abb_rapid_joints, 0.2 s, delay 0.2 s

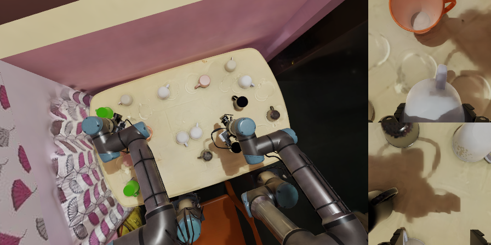R joints 91 -93 129 -125 -90 74, 393 -111 97, 0 0 -100, 96 30 0, 88. L joints 97 -66 95 -119 -90 -43, 591 459 102, 0 0 -100, -77 64 0, 73. Camera 453 134 1162, 4 -3 -100, -32 -95 1
T_ROB_R: MoveAbsJ [90.8,-93.3,128.5,-124.9,-90.0,73.7], vmax, fine, tool0;
T_ROB_R: g_MoveTo 87.5;
T_ROB_L: MoveAbsJ [97.2,-66.5,95.2,-118.8,-90.2,-42.6], vmax, fine, tool0;
T_ROB_L: g_MoveTo 73.2;

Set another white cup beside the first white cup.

T_ROB_R: MoveAbsJ [74.9,-99.3,134.7,-125.2,-90.0,74.4], vmax, fine, tool0;
T_ROB_R: g_MoveTo 87.2;
T_ROB_L: MoveAbsJ [85.7,-84.4,109.1,-114.8,-90.2,-54.1], vmax, fine, tool0;
T_ROB_L: g_MoveTo 41.8;
